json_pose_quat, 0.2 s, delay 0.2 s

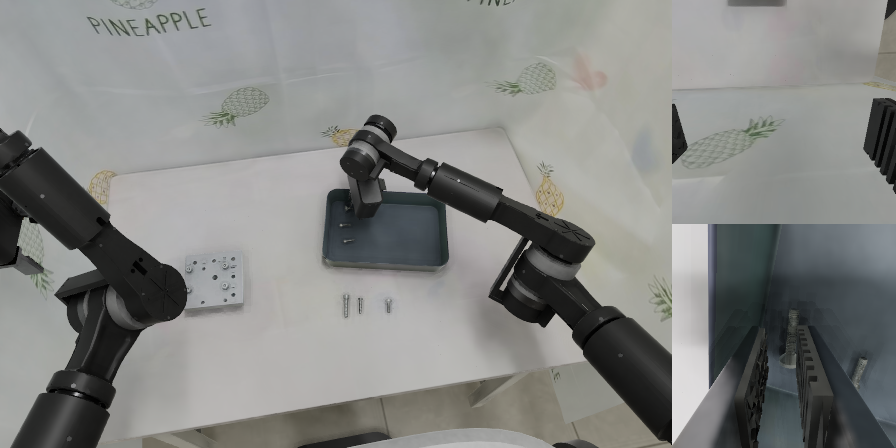R 649 -105 39, 16 9 -98, -99 0 -16, 13. L 462 397 349, -1 0 -100, -100 2 1, 80. Camera 73 37 943, 50 -9 -86, -17 -99 0
{"right": {"position": [0.649, -0.105, 0.039], "rotation": [0.087, -0.708, 0.700, -0.025], "gripper": 0.013}, "left": {"position": [0.462, 0.397, 0.349], "rotation": [0.005, 0.699, -0.715, -0.001], "gripper": 0.080}}

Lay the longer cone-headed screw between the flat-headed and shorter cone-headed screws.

{"right": {"position": [0.647, -0.099, 0.019], "rotation": [0.083, -0.692, 0.716, -0.024]}}
